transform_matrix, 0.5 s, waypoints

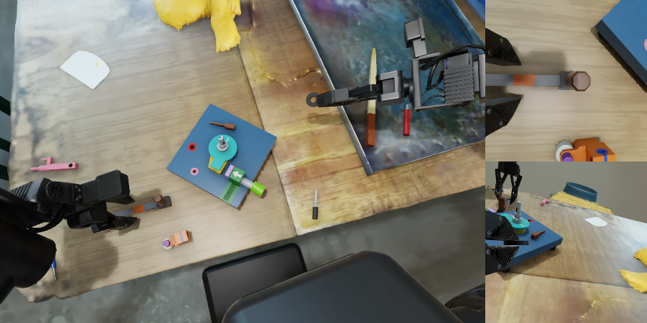R 442 -225 170, 31 82 -49, 18 -55 -81, 6. L 332 294 32, 0 -25 -97, -100 -3 0, 41. Camera 170 38 709, 31 -8 -95, -25 -97 0
right matrix: 0.933 0.179 0.312 0.442 -0.166 -0.554 0.816 -0.225 0.319 -0.813 -0.487 0.170; gripper: 0.006
left matrix: 0.026 -1.000 0.002 0.332 -0.968 -0.025 -0.249 0.294 0.249 0.005 -0.968 0.032; gripper: 0.041

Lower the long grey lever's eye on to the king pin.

right matrix: 0.933 0.179 0.314 0.442 -0.168 -0.554 0.815 -0.225 0.320 -0.813 -0.487 0.170; gripper: 0.000
left matrix: 0.023 -1.000 0.011 0.334 -0.968 -0.025 -0.248 0.290 0.248 -0.005 -0.969 0.021; gripper: 0.042
